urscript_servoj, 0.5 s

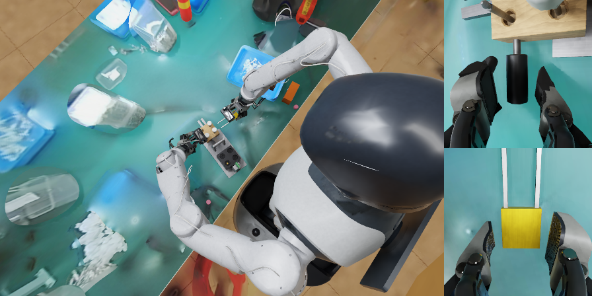R joints 3 -61 -53 -75 -15 -18 7, 421 -158 15, 10 41 -91, 97 -24 -1, 53. L joints 24 -72 10 -41 84 -25 28, 495 63 28, 17 -68 -71, -88 22 -42, 35. Camera 215 203 1179, 12 -16 -98, -77 -63 1
servoj([0.0526, -1.0577, -0.9309, -1.3092, -0.2704, -0.3196, 0.1240]) # right
rq_move(143) # right
servoj([0.4236, -1.2501, 0.1828, -0.7115, 1.4585, -0.4406, 0.4842]) # left
rq_move(181) # left

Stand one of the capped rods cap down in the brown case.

servoj([0.1495, -0.8620, -0.9295, -1.4260, -0.4295, -0.4264, -0.1702]) # right
rq_move(148) # right
servoj([0.3687, -1.0138, 0.0636, -1.2131, 1.1818, -0.5252, -0.0932]) # left
rq_move(179) # left
